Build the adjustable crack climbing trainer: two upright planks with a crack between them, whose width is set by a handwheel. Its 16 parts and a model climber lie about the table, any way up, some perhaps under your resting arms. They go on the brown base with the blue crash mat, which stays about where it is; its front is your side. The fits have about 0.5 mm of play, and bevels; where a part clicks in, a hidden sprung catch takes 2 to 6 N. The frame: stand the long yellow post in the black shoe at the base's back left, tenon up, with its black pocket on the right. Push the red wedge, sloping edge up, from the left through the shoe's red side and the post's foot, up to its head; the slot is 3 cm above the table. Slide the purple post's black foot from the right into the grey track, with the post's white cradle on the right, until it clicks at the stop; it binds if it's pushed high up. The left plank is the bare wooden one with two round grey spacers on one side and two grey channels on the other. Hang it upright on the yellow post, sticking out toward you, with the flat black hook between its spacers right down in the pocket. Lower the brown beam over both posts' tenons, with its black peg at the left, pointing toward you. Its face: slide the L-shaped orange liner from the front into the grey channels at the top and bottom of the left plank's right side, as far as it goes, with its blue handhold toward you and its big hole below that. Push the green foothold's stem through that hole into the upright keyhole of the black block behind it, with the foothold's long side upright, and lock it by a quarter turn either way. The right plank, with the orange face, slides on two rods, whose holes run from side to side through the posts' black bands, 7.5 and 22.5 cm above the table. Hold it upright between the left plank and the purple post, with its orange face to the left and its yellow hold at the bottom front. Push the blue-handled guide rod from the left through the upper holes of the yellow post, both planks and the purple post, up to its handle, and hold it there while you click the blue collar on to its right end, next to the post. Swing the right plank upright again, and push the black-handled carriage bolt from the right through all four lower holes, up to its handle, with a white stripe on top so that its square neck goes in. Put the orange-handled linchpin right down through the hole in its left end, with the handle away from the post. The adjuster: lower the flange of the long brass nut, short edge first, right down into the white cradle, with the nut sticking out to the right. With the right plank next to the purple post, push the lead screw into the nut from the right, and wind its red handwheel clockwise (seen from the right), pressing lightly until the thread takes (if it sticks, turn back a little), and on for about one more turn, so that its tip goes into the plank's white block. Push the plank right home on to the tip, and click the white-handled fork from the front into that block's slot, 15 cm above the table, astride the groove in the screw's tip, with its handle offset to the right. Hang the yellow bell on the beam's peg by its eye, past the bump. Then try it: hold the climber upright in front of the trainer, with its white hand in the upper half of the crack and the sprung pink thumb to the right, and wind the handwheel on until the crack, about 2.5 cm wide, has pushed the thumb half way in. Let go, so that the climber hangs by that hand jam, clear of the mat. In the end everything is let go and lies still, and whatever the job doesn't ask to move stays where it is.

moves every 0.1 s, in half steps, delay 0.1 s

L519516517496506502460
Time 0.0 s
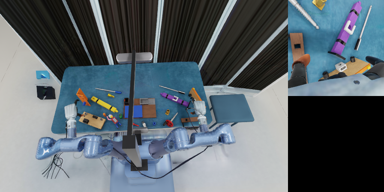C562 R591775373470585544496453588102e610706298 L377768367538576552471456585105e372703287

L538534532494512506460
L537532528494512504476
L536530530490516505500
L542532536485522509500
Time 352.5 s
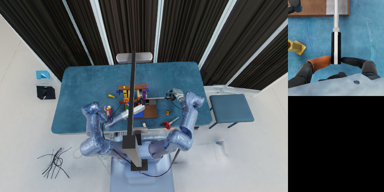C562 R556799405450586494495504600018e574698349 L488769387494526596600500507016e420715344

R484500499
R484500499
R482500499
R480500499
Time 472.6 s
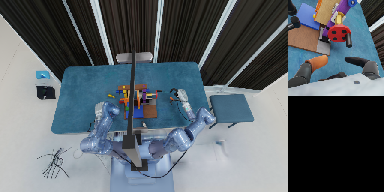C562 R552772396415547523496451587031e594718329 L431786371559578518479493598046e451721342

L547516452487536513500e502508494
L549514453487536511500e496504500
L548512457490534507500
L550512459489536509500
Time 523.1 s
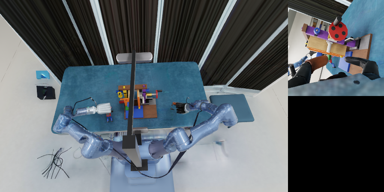C562 R557775380413512548526594523031e601676314 L422796370499600508599500514019e384708320

L500500500500500500486
L500500500500500500486
hold
L500494500
L500486500
L500470500
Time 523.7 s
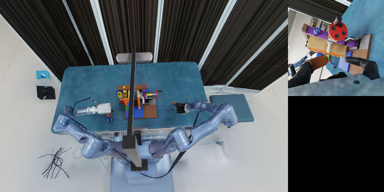C562 R557775380413512548526594523031e601676314 L423795370499600508599500514019e383707320

L500458502
L500468504
L498486506
L500496504
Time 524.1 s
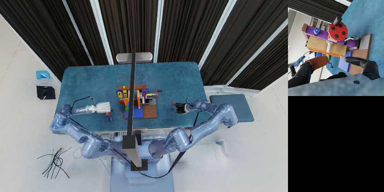C562 R557775380413512548526594523031e601676314 L423790370499600508599500514019e382702320

L500498502
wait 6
L504482498504498500490
L508468494508498500490
L523456483518498499490
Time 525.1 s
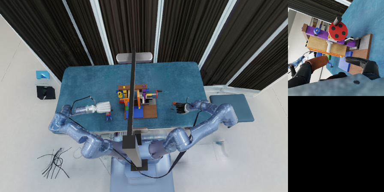C562 R557775380413512548526594523031e601676314 L424787370499599511599499515019e380698317

L534452470526498499490
L542456458528496498490
L542462458532494498490
L542468456532496496490
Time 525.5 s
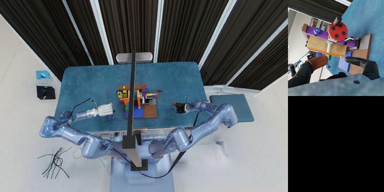C562 R557775380413512548526594523031e601676314 L432778364499594535599495515019e376693307

L542472458530496494490
L542476462532496496490
L544478462532496496490
L548480465532496496490
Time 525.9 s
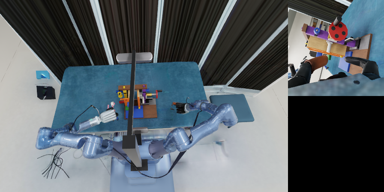C562 R557775380413512548526594523031e601676314 L440772356499582558598490515019e373697294

L548482467532496496490
L552486469532498498490
L554488473534498500490
L559490477534498502490
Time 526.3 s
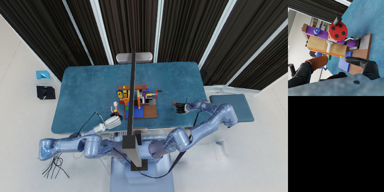C562 R557775380413512548526594523031e601676314 L449769351498564577598487514019e373708283

L563494479534500502490
L571500484534502504490
L575508488532502508490
L576514496527502512490
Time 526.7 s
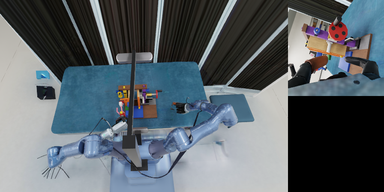C562 R557775380413512548526594523031e601676314 L462768348495543590599489510019e378722277

L570518502523502511490
L558516505518502509490e527548523
L546514509512504509490e518532533
L540516510506504506490
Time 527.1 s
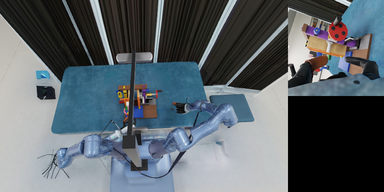C562 R557775380413512548526594523031e601676314 L473771349494530595600496508019e384733278

L532512510506502506490
L526508507506502504490
L518506505504502504490e507510520
L514506507e503504522
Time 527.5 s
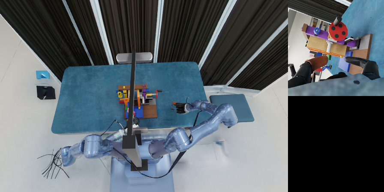C562 R557775380413512548526594523031e601676314 L477773351493525596600500507019e386736281

L514506509
L512504509500502502490
L511504511
L511502511500502502490
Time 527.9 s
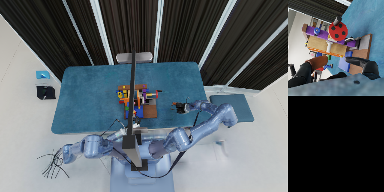C562 R557775380413512548526594523031e601676314 L479774353494526596600501506019e387737284

L508502506
hold
hold
hold
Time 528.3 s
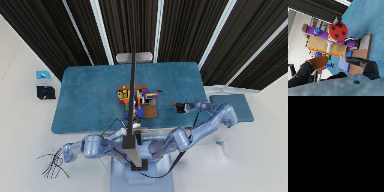C562 R557775380413512548526594523031e601676314 L480775354494526596600501506019e387737286

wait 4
L502498504
L503498510498502500490
L503498512
L499498514
L497500514
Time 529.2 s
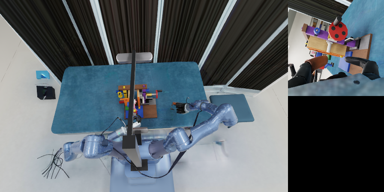C562 R557775380413512548526594523031e601676314 L481774356495527596600501505019e387737288

L497500514
L497502514
L497502516
L497502514
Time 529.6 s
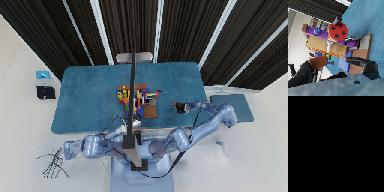C562 R557775380413512548526594523031e601676314 L481774359495527596600501505019e387737290

L495502514
L495502514
L493500516
L493500514
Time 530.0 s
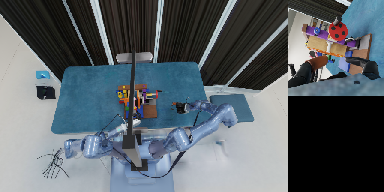C562 R557775380413512548526594523031e601676314 L480774361495527596600501505019e387737292

L491500516
L491500514
L491500516
L493500516
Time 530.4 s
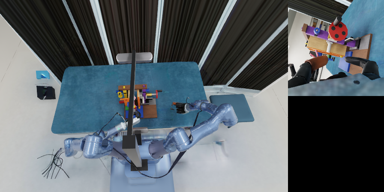C562 R557775380413512548526594523031e601676314 L479774364495527596600501505019e387737294

L493500516
L496500508
L496500504
hold
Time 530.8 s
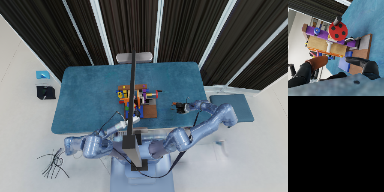C562 R557775380413512548526594523031e601676314 L479774366495527596600501505019e387736295

hold
L494500500
L492502500
L494502500
L498504500
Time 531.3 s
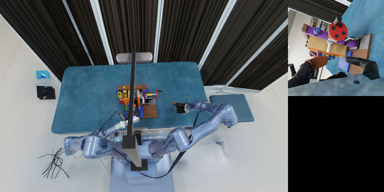C562 R557775380413512548526594523031e601677315 L478774366495527596600501505019e387736295

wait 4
R477506519502496504500
R454510536502492508500
R458508528500492508500
R457510526499488512500
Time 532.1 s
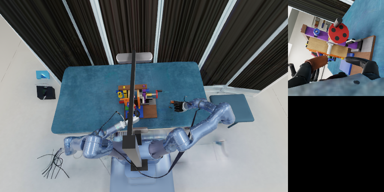C562 R551777385411508545521595525031e601683319 L478774366495527596600501505019e387736295

R448514533499484516500
R446512531497486518500
R454508532497488516500
R460504534497488516500
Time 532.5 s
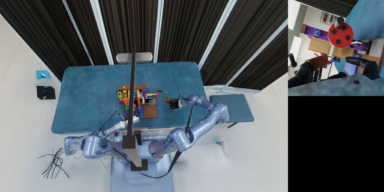C562 R542779391406499535509596526031e600694324 L478774366495527596600501505019e387736295

R464502532497490514500
R469502522497492512500
R479500511500496506500
R487498513500498504500
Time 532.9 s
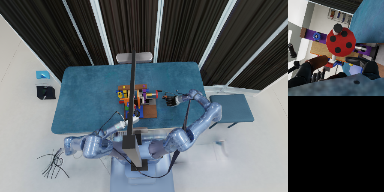C562 R537779396405493530501597525032e598701329 L478774366495527596600501505019e387736295

R491496516
R491496518
R489496511498498504500
R491498512
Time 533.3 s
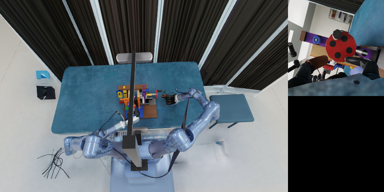C562 R536779400405492529499597525032e596703331 L478774366495527596600501505019e387736295

R491498512
R489496511500498502500
R491496510
R494498504
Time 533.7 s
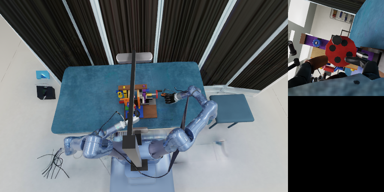C562 R535778402404491528498597525032e594704333 L478774366495527596600501505019e387736295

hold
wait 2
R493496512
R491494522
R491492524
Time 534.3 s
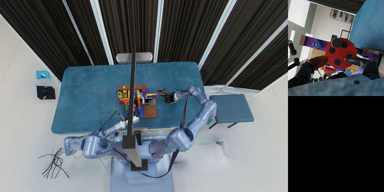C562 R534778404404491528498597525032e593705335 L478774366495527596600501505019e387736295

R493496518
R495496516
R493496514
R495496510
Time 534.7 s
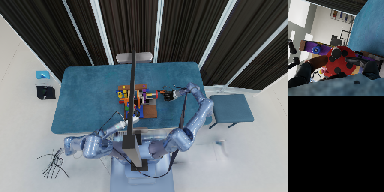C562 R533777408404491528498597525032e590706337 L478774366495527596600501505019e387736295

R495496510
R495496512
R495496510
R496498504500498500466
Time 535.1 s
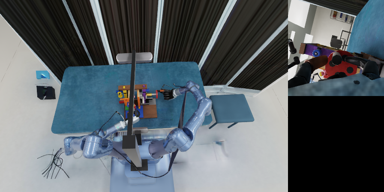C562 R532776410404491528498597525032e588706339 L478774366495527596600501505019e387736295

R498500500500498500466
R498500500500500500488
R498500500500500500488
R500500500500500500488
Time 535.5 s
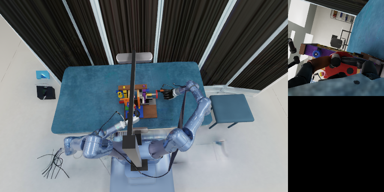C562 R532776410404491528498597525017e587706339 L478774366495527596600501505019e387736295

hold
hold
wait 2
R500508504
R500514508
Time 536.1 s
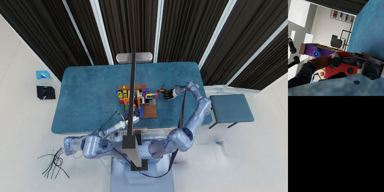C562 R532776410404491528498597525017e587707340 L478774366495527596600501505019e387736295

R498518508
R496514506
R496514502
R498518500
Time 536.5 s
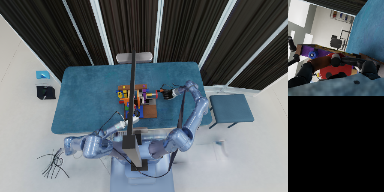C562 R532779411404491528498597525017e585709341 L478774366495527596600501505019e387736295

R496520498
R496516496
R498516492
R499518488
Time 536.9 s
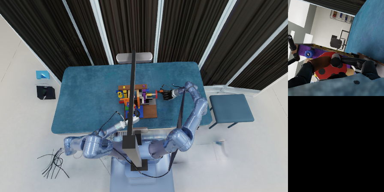C562 R531782411404491528498597525017e585711341 L478774366495527596600501505019e387736295

R499520486
R499518486
R499514484
R497512480
